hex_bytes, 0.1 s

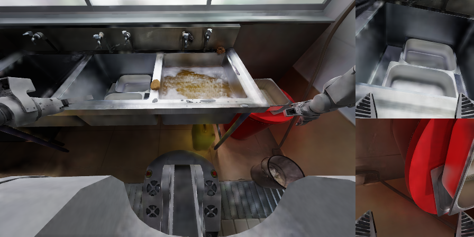R 747 568 401, 50 79 36, -9 -37 93, 119. L -481 385 366, 3 61 79, 98 -16 9, 119. Base. Head 0 57. Camera 449, 0 83 55, 100 0 0

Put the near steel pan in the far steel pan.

80080080080080080002F80080080080080080002183A8187FD800800
